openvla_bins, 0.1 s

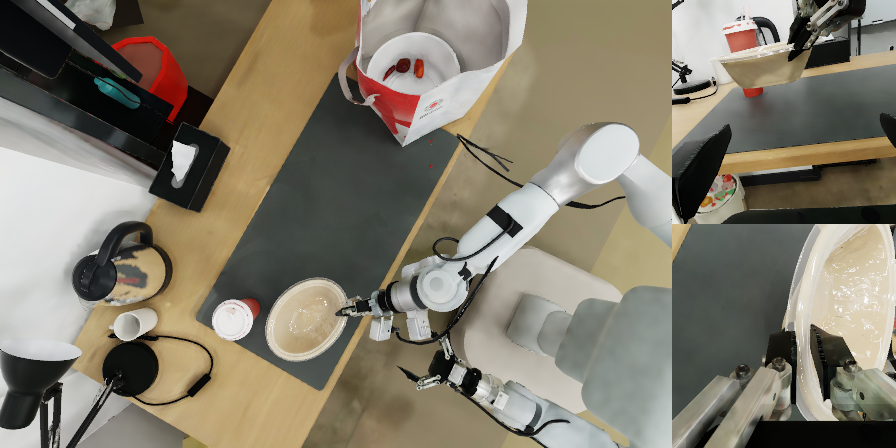R 9 215 927, -67 33 66, -72 -9 -69, 9. L 170 302 950, -88 -47 7, 47 -87 13, 98. Camera 1063, 0 -5 -100

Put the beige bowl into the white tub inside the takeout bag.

133 115 116 127 129 133 0 128 128 128 128 128 128 255
